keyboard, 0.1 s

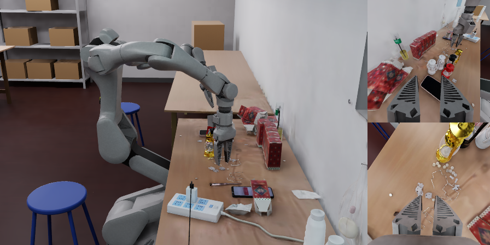R 176 760 1574, 0 100 0, 81 0 59, 43. L 194 633 2034, 36 70 -62, -86 0 -51, 75. Camera 804, 0 34 94, 100 0 0

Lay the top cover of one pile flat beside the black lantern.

R> f5 w1 x5
